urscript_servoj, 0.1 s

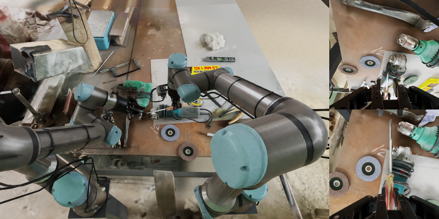R joints 106 -87 117 -120 -90 -267, 408 -72 141, 0 0 -100, 97 23 0, 20. L joints 57 -92 144 -178 -120 35, 370 90 159, 15 -69 -71, 98 22 0, 30. Camera -160 -17 969, 55 0 -83, -2 -100 -1
servoj([1.8541, -1.5166, 2.0337, -2.0870, -1.5701, -4.6564]) # right
rq_move(197) # right
servoj([0.9949, -1.6039, 2.5168, -3.1030, -2.0938, 0.6072]) # left
rq_move(167) # left

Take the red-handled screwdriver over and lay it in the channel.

rq_move(255) # right
servoj([0.9787, -1.5682, 2.5188, -3.1500, -2.0818, 0.5886]) # left
rq_move(168) # left
